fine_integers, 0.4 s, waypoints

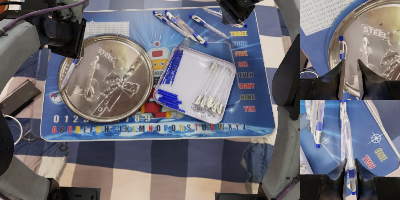R 518 -185 60, 26 41 -87, 84 -54 -1, 12. L 398 231 68, 43 -18 -89, -30 -95 4, 22. Camera 53 8 733, 30 3 -95, 4 -100 -2
51809,-18480,5996,-24785,-13488,-6388,1229,39769,23133,6774,29140,-4311,6984,2201

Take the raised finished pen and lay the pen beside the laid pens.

51552,-19234,2954,-24972,-13421,-5958,722,38227,25253,5665,30000,-4641,5924,2139
